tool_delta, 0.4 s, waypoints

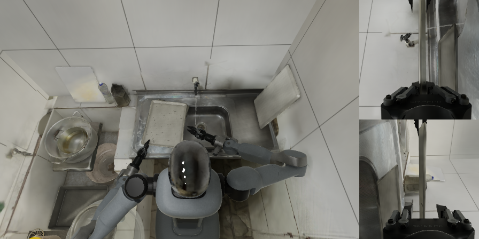R 31 1146 584, -89 -1 46, 1 -100 0, 46. L -225 1149 497, 42 1 91, 0 100 -1, 13. Camera 1266, -2 87 50, 100 2 0

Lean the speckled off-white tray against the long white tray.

R496497539501500500499 L501499500500500500487
